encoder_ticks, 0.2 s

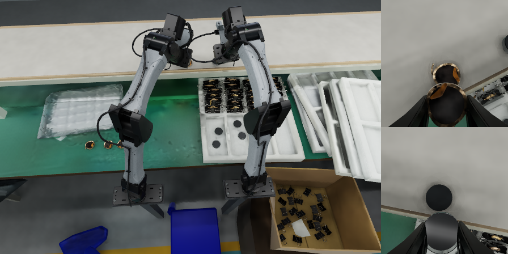R joints 12 112 133 -78 1 0, 448 -139 314, 53 10 -84, 20 -98 1, 33. L joints -25 116 133 -69 0 0, 454 17 312, 57 -27 -78, -42 -91 0, 41. Camera -190 24 918, 48 -3 -88, -6 -100 0
2183,3325,3563,1158,2055,2046,33,1761,3364,3565,1265,2050,2046,41

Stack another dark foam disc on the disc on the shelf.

2184,3324,3561,1161,2049,2048,29,1761,3364,3565,1265,2050,2046,36
